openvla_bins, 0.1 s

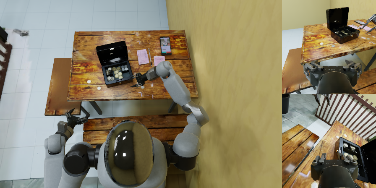R -83 -73 1257, -78 26 57, -39 -92 -10, 43. L -388 106 1168, 19 -53 83, 97 24 -6, 102. Camera 1238, 1 -37 -93

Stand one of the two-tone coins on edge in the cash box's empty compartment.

130 128 129 133 135 116 104 128 128 128 128 128 128 255
